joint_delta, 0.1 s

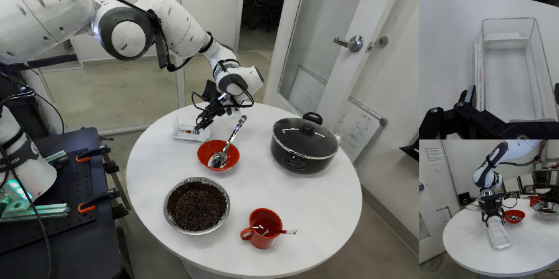R joints 5 70 0 -62 25 96 30, 584 166 69, -57 39 -73, 57 82 -2, 89. Camera 260 -578 658, 36 68 -64, 90 -44 3

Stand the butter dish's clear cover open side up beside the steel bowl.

R501489501478500516487500
